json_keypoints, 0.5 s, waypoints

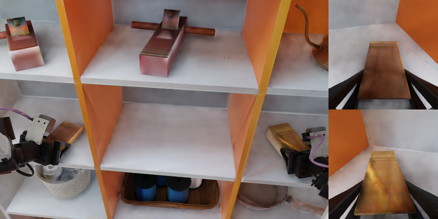R 448 -381 26, 90 28 -33, 29 -96 -1, 66. L 427 331 15, 82 -27 -50, -31 -95 1, 76. Camera -132 -48 617, 78 7 -62, 8 -100 0
{"right": {"points": [339.7, -414.4, 65.4, 435.3, -339.6, 26.5, 460.6, -422.1, 25.8]}, "left": {"points": [328.2, 363.5, 75.0, 412.1, 285.5, 15.3, 441.6, 376.5, 14.5]}}

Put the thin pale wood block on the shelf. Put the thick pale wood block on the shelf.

{"right": {"points": [335.0, -413.2, 79.9, 436.9, -358.5, 41.1, 449.9, -401.2, 40.7]}, "left": {"points": [327.9, 363.3, 100.2, 418.0, 305.0, 39.9, 434.7, 357.2, 39.2]}}
